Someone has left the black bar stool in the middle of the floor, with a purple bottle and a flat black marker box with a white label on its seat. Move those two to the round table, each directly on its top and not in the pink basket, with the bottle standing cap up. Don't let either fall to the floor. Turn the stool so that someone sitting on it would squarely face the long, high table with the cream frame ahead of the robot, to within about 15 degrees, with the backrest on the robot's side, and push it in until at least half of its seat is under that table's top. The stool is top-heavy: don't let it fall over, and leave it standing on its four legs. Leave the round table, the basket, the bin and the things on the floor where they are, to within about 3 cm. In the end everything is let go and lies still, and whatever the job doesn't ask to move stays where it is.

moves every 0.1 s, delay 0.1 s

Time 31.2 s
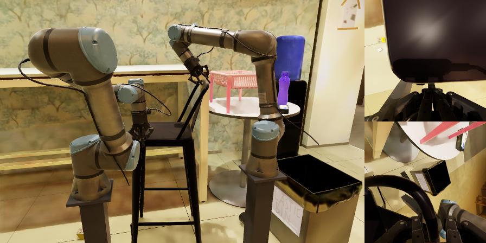C516 R539546591560579490578439486036 L451613521507600499600493500000

L499499502
L500499502
L500499502
L500499502
L500499502
R501500495500502500500 L497498505501501501500
R502500491499503499500 L495497508501503501500
R503500487499505500500 L491497510501505501500
R503500487499506500500 L490498511501506501500
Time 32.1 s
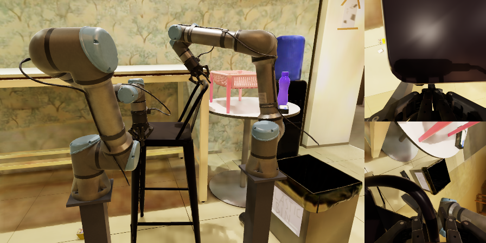C516 R539546589560579488577438484036 L450613522506600500600494497000

R505500483500509500500 L487499513501508501500
R506500481500510500500 L485498516501510501500
R506500478500511500500 L484498518501510501500
R505500479500510500500 L484498518501510501500
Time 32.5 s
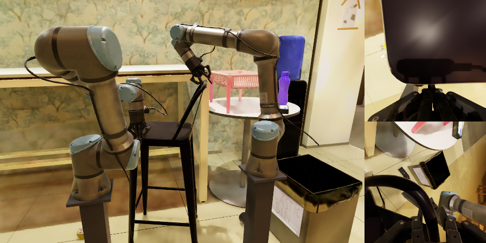C516 R541546583559579481575438476037 L446613526505600499599495486000

R504500478499511500500 L485499518501510501500
R504500478499510500500 L485498519501511501500
R502500477500511500500 L487498519501511501500
R502500478500511500500 L487498520501511501500
